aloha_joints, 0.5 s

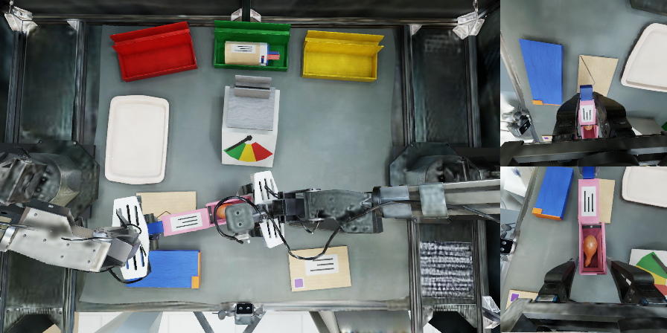R joints 7 11 27 7 16 -10, -63 4 67, -11 58 -81, 98 19 1, 53. L joints -22 -8 38 1 59 146, -106 202 79, 1 -1 -100, 99 17 1, 25. Camera -10 -1 705, 7 -2 -100, 0 -100 2
[-0.380, -0.136, 0.664, 0.024, 1.034, 2.542, 0.38, 0.125, 0.184, 0.470, 0.122, 0.277, -0.166, 0.80]

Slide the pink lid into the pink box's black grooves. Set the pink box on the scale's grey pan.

[-0.326, -0.077, 0.606, 0.025, 1.029, 2.581, 0.00, 0.124, 0.188, 0.467, 0.120, 0.283, -0.166, 0.62]
